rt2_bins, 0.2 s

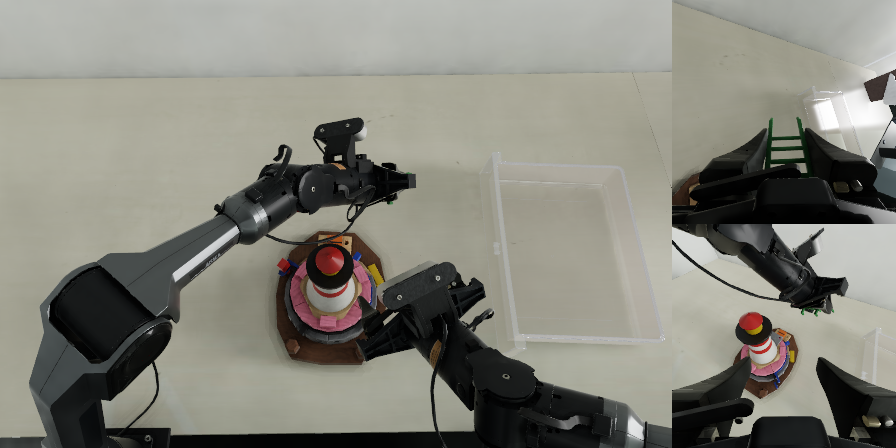R 202 -88 209, 69 34 -64, 45 -89 0, 83. L 396 -94 151, 41 -61 -68, -27 -79 55, 44. Camera 9 -10 834, 42 -1 -91, -1 -100 0

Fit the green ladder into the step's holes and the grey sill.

0 128 128 128 128 128 128 38 118 133 116 149 147 123 169
